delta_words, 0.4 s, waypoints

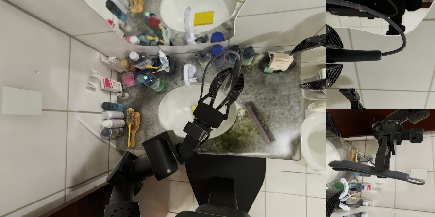R 185 621 134, -96 18 -22, -22 0 98, 84. L 27 583 122, 53 1 85, 85 -1 -53, 25. Camera 982, -29 95 5, 96 29 0

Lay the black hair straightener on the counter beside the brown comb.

R right 0 close 1 L right 43 down 9 near 9 tipaway 1 cw 11 close 25
